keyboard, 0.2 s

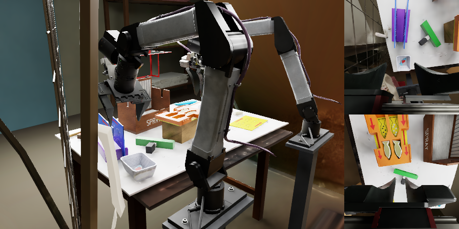R 107 271 1132, -42 84 -33, -66 -4 75, 29. L -143 264 789, -27 87 42, 85 0 53, 85. Camera 427, 0 31 95, 100 1 0

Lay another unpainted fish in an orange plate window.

R> d37 f12 w44 e4 z5 L> x1
